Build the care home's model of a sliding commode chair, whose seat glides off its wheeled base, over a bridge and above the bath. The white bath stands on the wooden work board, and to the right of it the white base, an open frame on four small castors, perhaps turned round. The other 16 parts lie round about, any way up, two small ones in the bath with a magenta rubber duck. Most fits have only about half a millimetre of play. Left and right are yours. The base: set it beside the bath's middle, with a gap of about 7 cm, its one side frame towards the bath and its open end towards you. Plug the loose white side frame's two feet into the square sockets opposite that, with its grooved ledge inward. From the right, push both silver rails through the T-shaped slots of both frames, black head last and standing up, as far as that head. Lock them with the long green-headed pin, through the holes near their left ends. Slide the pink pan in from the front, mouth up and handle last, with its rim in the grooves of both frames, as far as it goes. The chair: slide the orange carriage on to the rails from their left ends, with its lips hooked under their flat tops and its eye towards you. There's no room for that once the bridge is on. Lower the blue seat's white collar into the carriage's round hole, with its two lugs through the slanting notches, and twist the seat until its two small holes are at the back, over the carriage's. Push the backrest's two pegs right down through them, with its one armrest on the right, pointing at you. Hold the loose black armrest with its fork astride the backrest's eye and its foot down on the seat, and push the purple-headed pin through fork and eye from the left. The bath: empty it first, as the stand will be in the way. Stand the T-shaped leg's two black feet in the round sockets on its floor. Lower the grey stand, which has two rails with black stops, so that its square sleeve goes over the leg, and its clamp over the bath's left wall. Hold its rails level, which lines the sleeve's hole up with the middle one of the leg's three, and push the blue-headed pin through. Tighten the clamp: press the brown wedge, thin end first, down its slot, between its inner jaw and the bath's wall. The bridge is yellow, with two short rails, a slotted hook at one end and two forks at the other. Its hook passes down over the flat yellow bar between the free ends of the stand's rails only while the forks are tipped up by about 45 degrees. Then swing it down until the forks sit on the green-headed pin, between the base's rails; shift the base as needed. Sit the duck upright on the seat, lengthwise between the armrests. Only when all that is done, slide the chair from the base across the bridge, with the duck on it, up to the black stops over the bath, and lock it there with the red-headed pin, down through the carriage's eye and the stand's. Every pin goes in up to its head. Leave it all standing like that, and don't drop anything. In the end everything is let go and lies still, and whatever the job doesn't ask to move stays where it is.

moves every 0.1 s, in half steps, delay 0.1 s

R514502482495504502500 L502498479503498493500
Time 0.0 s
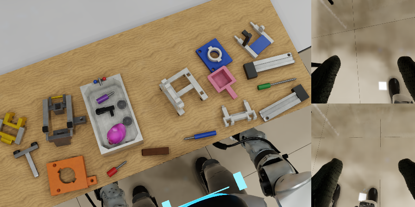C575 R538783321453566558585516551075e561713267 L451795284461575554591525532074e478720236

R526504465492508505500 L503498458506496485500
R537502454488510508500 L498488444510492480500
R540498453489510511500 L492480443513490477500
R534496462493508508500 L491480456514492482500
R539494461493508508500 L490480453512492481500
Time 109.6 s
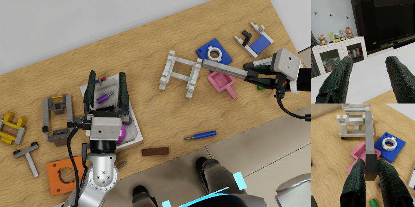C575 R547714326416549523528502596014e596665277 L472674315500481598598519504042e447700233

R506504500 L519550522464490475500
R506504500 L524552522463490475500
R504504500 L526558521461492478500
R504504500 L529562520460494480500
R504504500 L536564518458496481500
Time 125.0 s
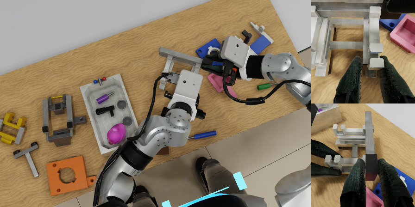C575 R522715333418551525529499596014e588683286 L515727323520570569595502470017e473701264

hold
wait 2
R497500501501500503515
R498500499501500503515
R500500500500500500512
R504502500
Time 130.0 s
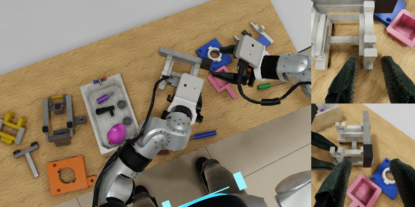C575 R528710332418551526530499595050e592678282 L515726320520571567595503468029e473702264

L491470486
R509496510500500494500 L493476491
R518492520502500490500 L494484498
R524496520506500474500 L497492503
R524504516506500462500 L496492505
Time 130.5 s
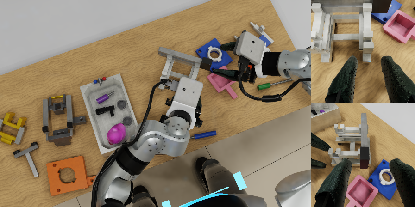C575 R529709334419553526529497596050e591677283 L514723317521571567595503468029e472702263

R520508510507500454500 L496492505
R517512507506500453500 L496492505e510508497
R521514506506502451500 L496492505e510508495
R525518508504502450500 L493492508
R529516509505504448500 L491492507504494500500
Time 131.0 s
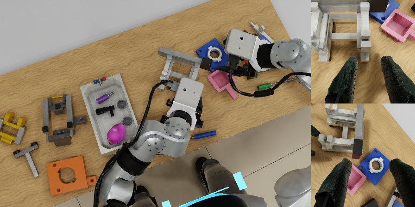C575 R531709335438573528523483596050e588671288 L515723317521571567595502468029e473703263

R531518508503504449500 L495494507
R532520506501502449500 L498494506
R533518509501502449500 L498492506
R538518508498502450500 L500492506
R539518509498502450500 L500492504
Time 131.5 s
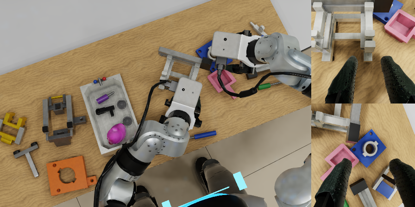C575 R535710337466589529513474596050e581666294 L514723317520571568595503469029e473704262

R544520509494500450500 L498492506
R548520510491498451500 L498492506
R555524508484492457500 L500492504
R555526507480486464500 L499492504
R552526505475478475500 L499492504
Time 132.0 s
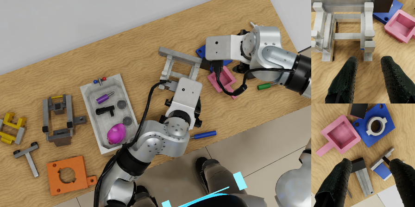C575 R542714336495598520499480598050e575662298 L514723317520571568595503469029e473704262

R546524503472472485500 L498492506
R540524501472470494500 L498492506
R537522499477472498500 L498492506
R530518501484478498500 L498492506
R523514502493488497500 L498492506
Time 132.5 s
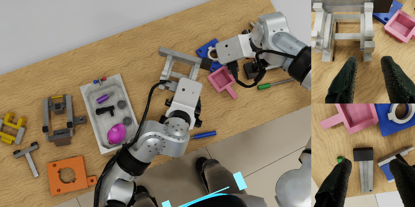C575 R550720336499600500477500597050e575663298 L514723317520571568595503469029e473704262

R520514504 L498492506
R517516500 L498492506
R516514504 L498492506
R516514504 L499494504
R516514504 L499496504
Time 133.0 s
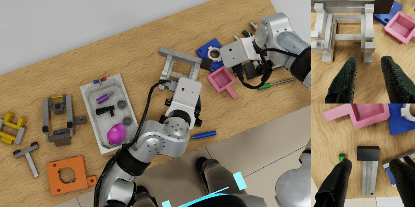C575 R552723335499600496473504596050e575665298 L514722318520570568595502469029e473704262

R514510503e501492498 L499496502
R511504504e500490500
R509500504
R509502504
R507498505
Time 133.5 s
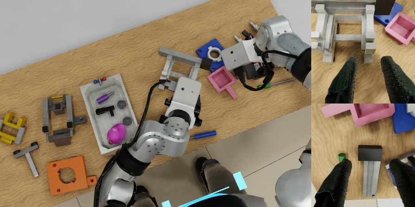C575 R553725334500600496472504596050e575664298 L514722318520570568595502470029e473704262

R506498507
R509498505
R509496505
R507496505
R507498505
R507498505
R507498505
R507498505
R507498505
R504512506502502501500
R502524505
R502524505
R504518506
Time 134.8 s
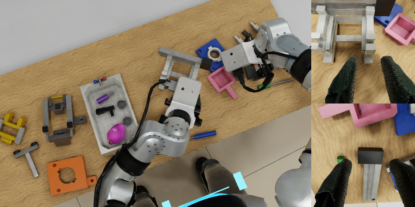C575 R553728334499600496472503596050e575665298 L514722318520570569595502470029e473704262

R506516507
R507518505
R509518505
R507514505
R507512505
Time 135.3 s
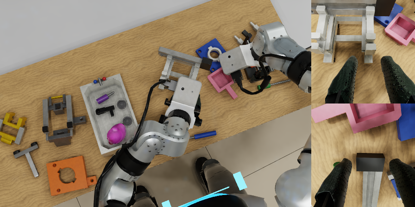C575 R553731334499600497472503596050e574667299 L514722318520570569595502470029e473704262

R507510505
R509512505
R509512505
R509508504
R509504504
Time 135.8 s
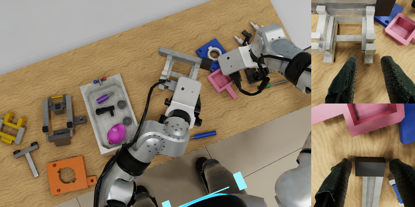C575 R553734335499600497472503596050e574669299 L514722318520570569595502470029e473704262

R509502504
R509500504
R509500504
R509500504
R509500504
R509500504
R507500505
R505500504
R503498503
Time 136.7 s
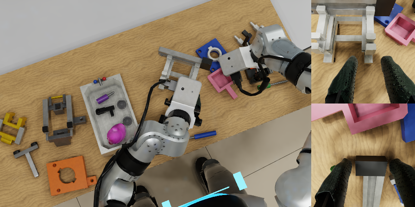C575 R553734335500600497473503596050e574669299 L514722318520570569595502470029e473704262

hold
hold
R501498503501500498460
R501498503501500498460
R501498503501500498463
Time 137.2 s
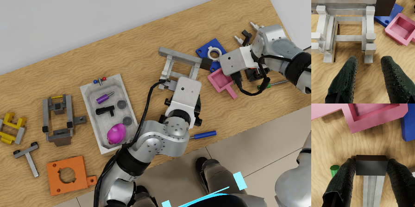C575 R554734335500600497473503596039e574669299 L514722318520570569595502470029e473704262

R497498501502500501463
R497498501502500501463
hold
hold
hold
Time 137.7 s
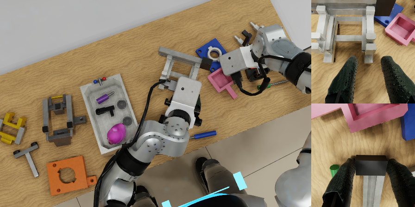C575 R554734335500600497473503596039e574669299 L514722318520570569595502470029e473704262

hold
hold
R494478498 L497488492501504496521
R489460496499500502490 L491474484501508492521
R481454488490498515490 L490468477505518481512
R475458482482498530490 L492470476506526472500
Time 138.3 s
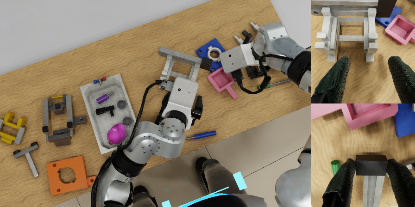C575 R553730335499600498474501596039e575667298 L512719317524568569595500468049e471704261

R469458479478498539490 L490472475510530468500
R467456479477498543490 L490470477512530468500
R463458475477500543490 L485470477512528468500
R459456473477502543490 L485468477510530468500
R456452470477502543490 L481470478510528468500
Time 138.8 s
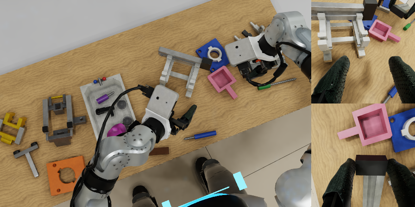C575 R547721330473595483472509596039e577665297 L510714311553555564583482448050e460704253

R452452468479502543490 L481468478513528466500
R453450467479504543490 L483468478513528466500
R450450463478504545490 L480468479513528466500
R444450461478504545490 L479472481511526466500
R444448461478506545490 L475476482510526468500
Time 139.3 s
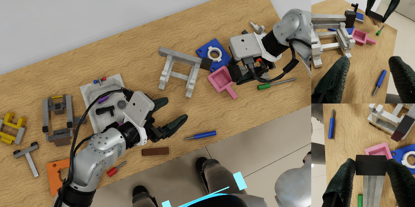C575 R538711324445579471472515595039e580665295 L506708305578534553563468429050e452702243

R442448462479508543490 L479476483510526468500
R442448462479510543490 L476480484510526468500
R440450462479510543490 L481486484509526467500
R442450462479510543490 L482488485509526467500
R442448462478510545490 L492488488508524469500
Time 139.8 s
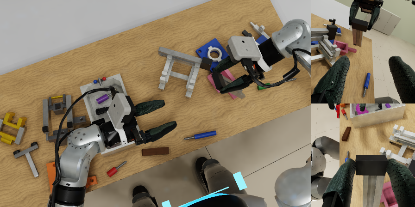C575 R526702316423554466474522594039e584665292 L502702301593509536537462415050e451702241

R445450464478512545490 L497488490506522472500
R447452466479512543490 L500494496505514483500
R451452470481512542490e510502491 L497500497501506492500
R467464481488508530490 L498502499
R472472483487510527490
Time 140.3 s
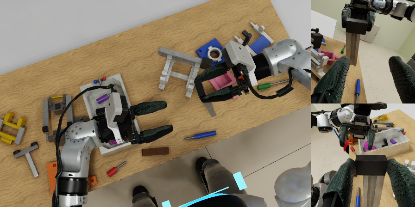C575 R515694309409525468476528593039e586667290 L502700300597494525521462410050e453704243

R474476484485510527490
R477476482485510528490
R483480489492506520490
R484480492492506520490
R484480492492508520490
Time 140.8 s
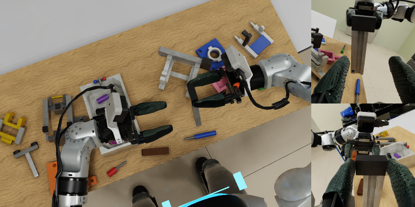C575 R511691306404509474478532592039e587668289 L502700300597494525521461410050e453704243

R485482490489508524490
R487480490489508522490
R486480492485512528490
R486480492482514536490
R491482495487510527490
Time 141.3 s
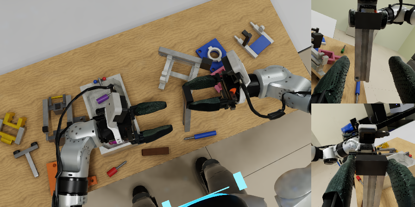C575 R508689305402493481480537591039e588672288 L502700300597494525521461410050e453704243

R496484499494506515490
R500490500498502506490e505512493
R499492497e502512494
R499494497
R499494497
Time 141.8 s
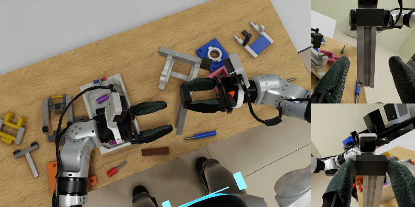C575 R508687305402484486480540590039e588676287 L502700300597493525520461410050e453704243

R499494497
R499494497
R500496496
R500496496
R499494497
R499494497
R499494497
R500494496 L508500501
R500496496 L518502503
R500496496 L525504503499502497500
L529504503
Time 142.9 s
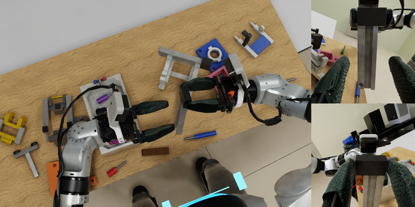C575 R507687305402484485480540590039e588676287 L504700300597493525520461410050e454704244

L524504505
L519504505
L517502505
L518500503
L516500502
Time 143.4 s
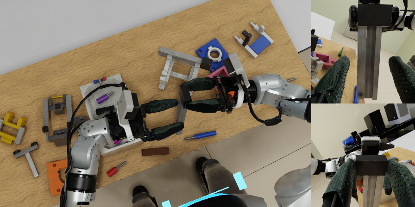C575 R507687305402484485480539590039e588676287 L508701301597491525519460411050e456706245

L514500501
L513500501
L513500501
L514500501
L511500500
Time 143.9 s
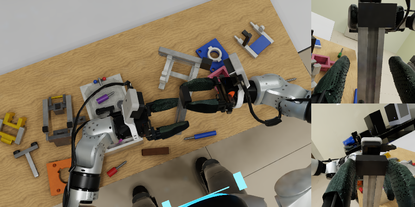C575 R507687305403483485480539590039e588676287 L511701302597491525519460411050e457706246

L506500500
hold
hold
hold
L503502499501502503460
L503500499499502502460
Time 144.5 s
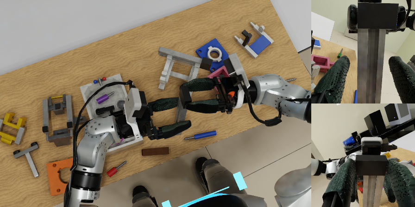C575 R507687304403483485479539590039e588676287 L512700302597492524519460410043e457706247

L501500498500500500463
L501500498500500500472
L501500498500500500472
L501500498500500500472
hold
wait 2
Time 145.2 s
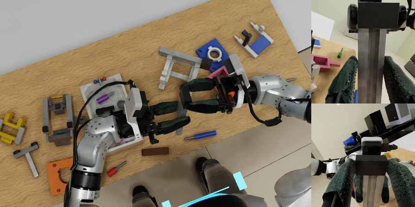C575 R508686304403483485479539590039e588676287 L512701302597492524519460410029e457706247

hold
R499500502500500500515
R499500502500500500515
R499500502500500500513
hold
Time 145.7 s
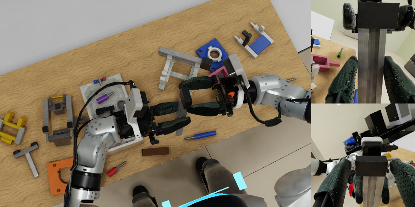C575 R507686304403483485479539589052e588676287 L512701302597493524519460410029e457706247

hold
hold
hold
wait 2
R516504502
R531506503
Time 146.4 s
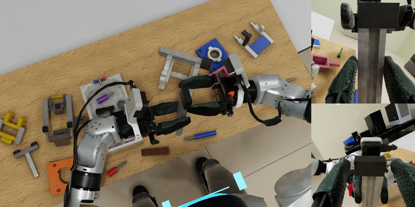C575 R508687304403483484479539590053e588676287 L512701302597493524519460410029e457706247

R543508506
R546506509
R531506510513502501500 L497500503502500516490
R517506511525500501500 L492500505505498532490
R506506507537498499500 L484502509506498545490
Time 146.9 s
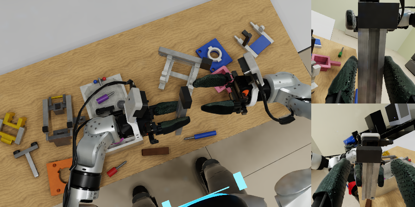C575 R515688306403483484479536591053e590674285 L512700302597497524521462410029e456705247

R503508503542498497500 L479502511507498548490
R499504502546498498500e498514499 L470502516507498548490
R499504502546498498500e496516500 L462502520505496547490
R498504506546498498500 L456500524505496547490
R500504506546498498500 L451500526505496547490
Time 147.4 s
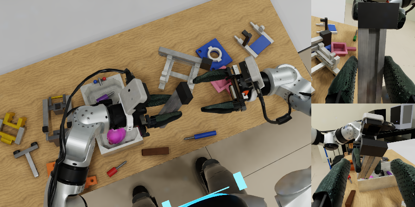C575 R515689306403490477476507597053e589677286 L506699305592528526532477408029e451694251

R498504506546498498500 L448500529505494547490
R499502504548498499500 L443502529505492549490
R497502503548498499500 L443500529506492550490
R496502505548498499500 L445500530507492548490
R496502505546498498500 L449502527507492548490
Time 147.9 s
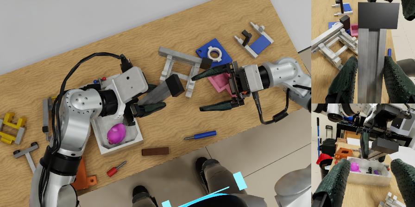C575 R514690307404500472473474593053e588678287 L497698310577557528538495407029e449682256

R498500506545498500500 L452502524507490548490
R497500507545498500500 L460500521507490548490
R495500507545498500500 L466500517507490548490
R495500507545498500500 L478498513507494533490
R495500507545498500500 L486500509504494517490
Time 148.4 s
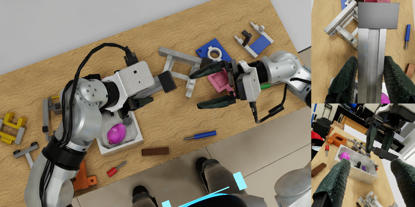C575 R513690308405510471470445578053e586678289 L490699313554578532538511408029e450673259

R495498507547496501500 L488498508504494506490
R495500507547496501500 L490492509505496504490
R495498507545496500500 L490492509505496504490
R495498509545498500500 L489492511506494502490
R495498509545498500500 L489490511506494502490
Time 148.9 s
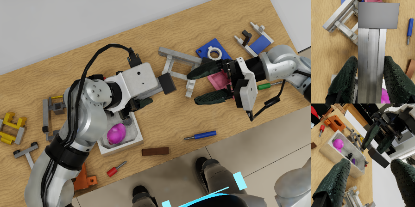C575 R512691310406520473468422554053e584678290 L490700312551580532538512408029e450672259

R495498509546496503500 L489490511506494502490
R495496509546496503500 L489490511504494501490
R495496509546496503500 L489490511504496501490
R495496509545498500500 L489490511506496502490
R493494508544498502500 L491490512506496502490
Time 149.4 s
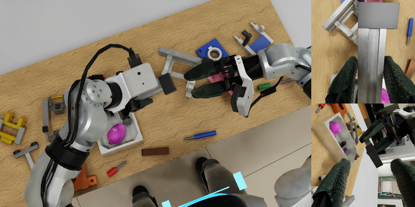C575 R511691312406528479468408524053e583679291 L490700312551580531537512408029e450672259

R492494505546496503500 L491488512506494502490
R492494503546494503500 L489488513506494502490
R494496504544496502500 L489490511506494502490
R494498504544496502500 L491488512506494502490
R492498503538498502500 L491488512506494502490
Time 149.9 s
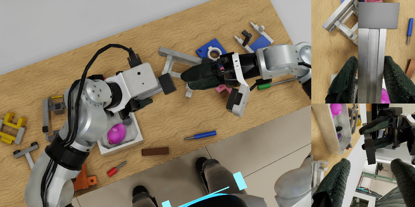C575 R509690314406532487469405491053e582681292 L490700312550580532538512408029e450672259

R488498504533498502500 L489490511506496502490
R490498503523498501500 L491488512506496502490
R493500502513498501500 L491488512506496502490
L489490511506494502490
R498496495 L489490511506494502490
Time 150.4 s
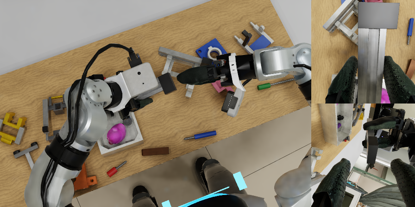C575 R507690315406534492469409472053e581683292 L490700312550580532537513408029e450672259

R500496496 L489490511504494501490
R500496496 L489490511504496501490
R500496496 L489490511504496501490
R500496496 L491490512506496502490
R500496496 L491490512506494502490
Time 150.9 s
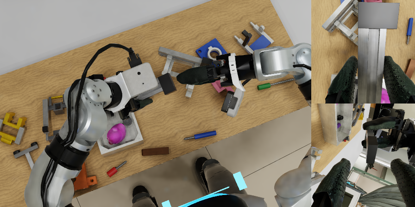C575 R507690315406534492469409472053e581683292 L490700312551580531537512408029e450672259

R500496496 L491488512506494502490
R500496496 L491488512506494502490
R500496496 L491488512506496502490
R499496497 L491488512506496500490
L492488510506496500490
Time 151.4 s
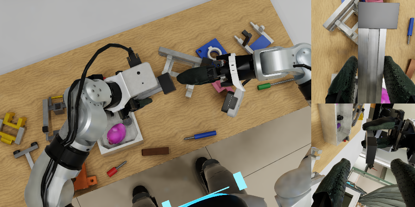C575 R507690315406534492469409472053e581683292 L490700312550581532538512408029e450672259

L492490510506496502490
L487484516507492503490
L483478521510490502490
L484480519510490502490
L485482516508492501490
L486484514507492503490
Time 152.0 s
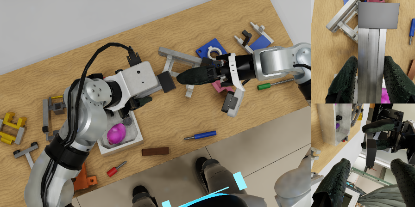C575 R507690315406534492470409472053e581683292 L489699313550580533538514409029e450671259

L487486512506492502490
L487486512506494502490
L489486513506494500490
L489486513506494500490
L489486513506494502490
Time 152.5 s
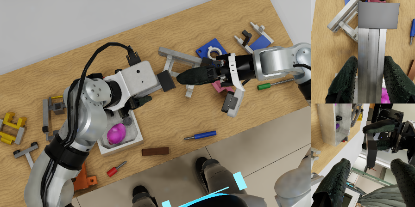C575 R507690315406534491470409472053e581683292 L489699313549580534539514409029e450671259

L489486513506494502490
L489488513506494502490
L489490511506494502490
L489490511506494502490
L489490511506494502490
L489490511506494502490
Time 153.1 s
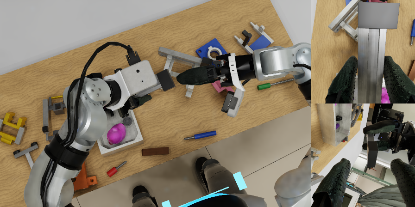C575 R507690315406534492470409472053e581683292 L489698314549580534539515409029e450671259

L489490511506494500490
L489488511506494500490
L489488511504496500490
L489488511504496501490
L489488511506496502490
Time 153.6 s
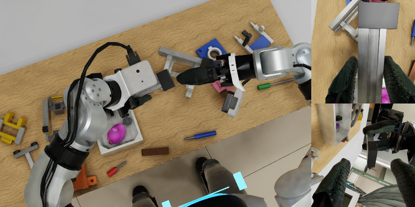C575 R507690315406534492470409472053e581683292 L489698314549580535539515409029e450671259

L489490511506494502490
L489490511506494502490
L489490511506494502490
L490490509506494502490
L490490509506494502490
